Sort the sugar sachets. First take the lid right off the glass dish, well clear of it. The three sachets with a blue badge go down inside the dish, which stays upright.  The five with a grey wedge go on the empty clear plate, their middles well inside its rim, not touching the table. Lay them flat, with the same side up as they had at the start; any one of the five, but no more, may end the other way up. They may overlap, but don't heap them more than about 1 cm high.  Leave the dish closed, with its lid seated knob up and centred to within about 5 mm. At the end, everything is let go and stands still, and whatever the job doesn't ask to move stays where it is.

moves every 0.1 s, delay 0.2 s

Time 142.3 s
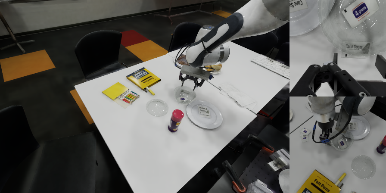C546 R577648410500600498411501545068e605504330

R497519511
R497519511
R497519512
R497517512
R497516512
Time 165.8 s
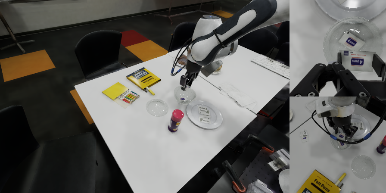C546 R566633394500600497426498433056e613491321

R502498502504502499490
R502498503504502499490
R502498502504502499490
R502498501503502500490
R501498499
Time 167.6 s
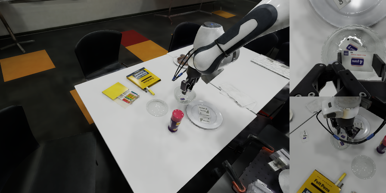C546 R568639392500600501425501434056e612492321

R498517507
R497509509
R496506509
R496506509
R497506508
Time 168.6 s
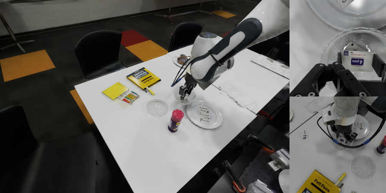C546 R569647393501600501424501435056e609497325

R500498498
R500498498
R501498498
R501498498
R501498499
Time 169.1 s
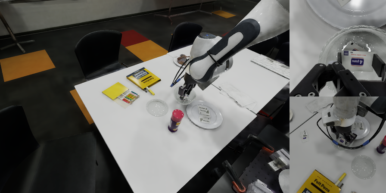C546 R568648394500600501425501434056e609498326

R501498499
R501498499
R501498498
R501498498
R501498498
R501498498
R501498498
R501498498
R501498499
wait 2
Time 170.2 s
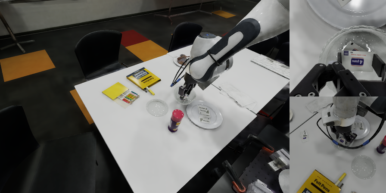C546 R568648394500600500425500434056e609498326

hold
hold
hold
hold
R500500500500500500514
R500500500500500500508
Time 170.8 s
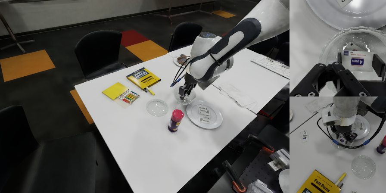C546 R568648393500600500425500434056e609497326

R500500500500500500508
hold
hold
hold
hold
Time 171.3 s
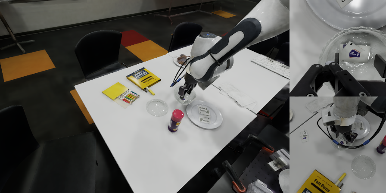C546 R568648393500600500425500434063e609497326

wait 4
R500485500
R500470500
R504445506500493500500
R508426512500486500500
R524444535500476500500
R538469555500468499500
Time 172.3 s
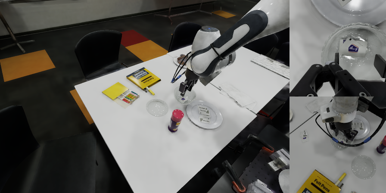C546 R568637395500600500428500430063e613494324

R547502572501461499500
R550527582500457498500
R546541585500456498500
R540548587500456498500
R533546582500462499500
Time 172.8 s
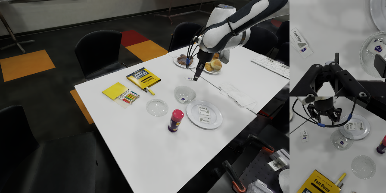C546 R586628416499600500468500405063e623493327

R528543577500468499500
R520535564500477499500
R514530553500484499500
R505523536501490498500
R499518523501494498500
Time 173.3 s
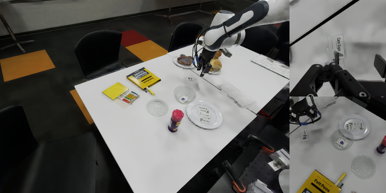C546 R600639439499600499505499400063e628508342

R496514514501497498500
R496512509
R498511508
R500511507
R500511506
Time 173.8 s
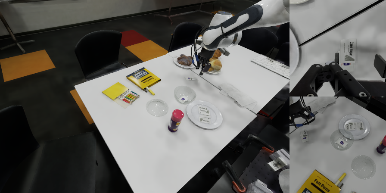C546 R599640443499600500509500400063e629513346

R499509504
R499505502
R499501501
R499498500
R499497499
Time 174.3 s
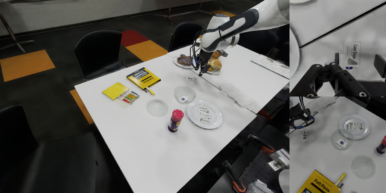C546 R600644445500600500511500401063e628516347

R500498498
R501498498
R501499498
R501499498
R501498498
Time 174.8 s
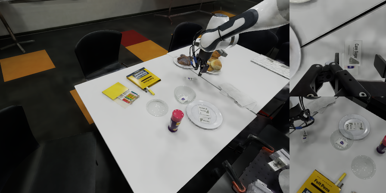C546 R599644445500600500510500401063e628516347

R501498498
R501498498
R501498498
R501498498
R501498498
R501499498
R501499498
R501499498
R501500498
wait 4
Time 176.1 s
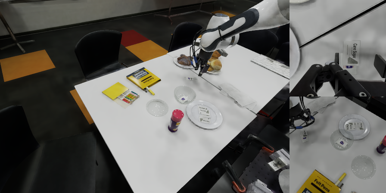C546 R599643445500600500510500401063e628515347

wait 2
R502510502500498500481
R503517503500497500481
R504523504500496500484
R503525506500496501494
R501526508501496501500
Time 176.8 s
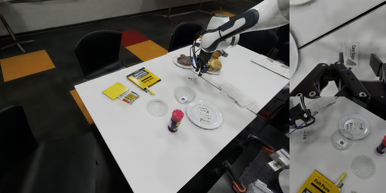C546 R600645444502600499511499401044e628516347

R499524510501497502500
R498521511502497502500
R498519512502497502500
R498518512502498502500
R498517512501498502500
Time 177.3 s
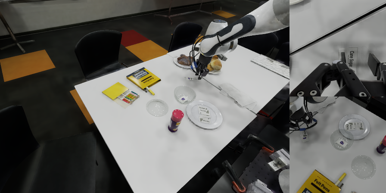C546 R601650443502600498512498401044e628518349

R498516512501498502500
R497515513501498502500
R497512512502498502500
R497511512502498502500
R498510512502498502500
